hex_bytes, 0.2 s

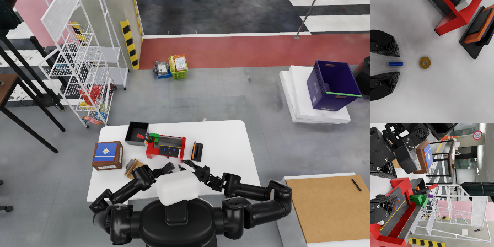R -25 1200 480, -79 21 58, 59 0 81, 30. L -77 1411 467, 52 82 26, 45 -1 -89, 27. Camera 1424, 0 84 55, 100 0 0

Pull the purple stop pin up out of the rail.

800800800800800800ADA8098017F2800800800980
